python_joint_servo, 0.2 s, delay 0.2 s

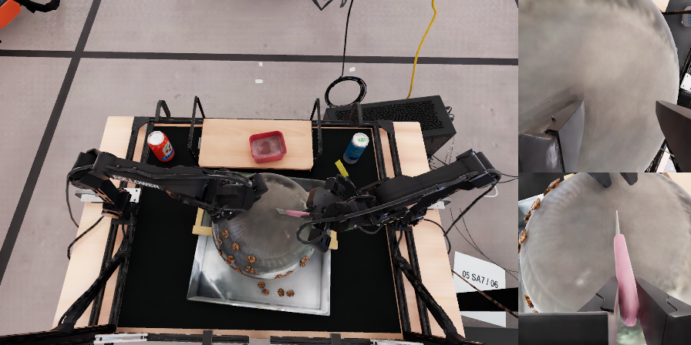R joints 22 78 76 -53 23 35, -67 -115 250, 17 65 -74, 94 -33 -8, 11. L joints -9 100 92 -52 -19 -120, -18 24 206, 25 -52 -82, 35 -74 57, 49. Camera -294 -9 1026, 40 2 -91, 3 -100 -1
right.servo_j([0.379, 1.363, 1.335, -0.918, 0.402, 0.616])
right.gripper.move(0.011)
left.servo_j([-0.165, 1.748, 1.598, -0.910, -0.334, -2.089])
left.gripper.move(0.049)

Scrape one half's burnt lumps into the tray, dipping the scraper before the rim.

right.servo_j([0.765, 1.066, 0.917, -0.678, 0.628, 0.718])
right.gripper.move(0.000)
left.servo_j([-0.163, 1.760, 1.609, -0.926, -0.325, -2.091])
left.gripper.move(0.050)
